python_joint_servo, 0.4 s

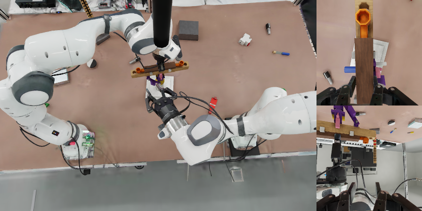R joints 65 -19 34 -135 -79 115 -64, 109 21 470, 88 43 -20, -44 90 -3, 40. L joints -29 15 -37 -98 11 111 14, 298 -21 316, 1 1 -100, -99 -13 -1, 34. Camera -177 11 1164, 29 -1 -96, -6 -100 0
right.servo_j([1.138, -0.340, 0.595, -2.356, -1.381, 2.015, -1.110])
right.gripper.move(0.040)
left.servo_j([-0.509, 0.270, -0.651, -1.708, 0.189, 1.929, 0.251])
left.gripper.move(0.034)

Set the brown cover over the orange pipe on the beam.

left.servo_j([-0.519, 0.284, -0.652, -1.688, 0.201, 1.909, 0.245])
left.gripper.move(0.000)
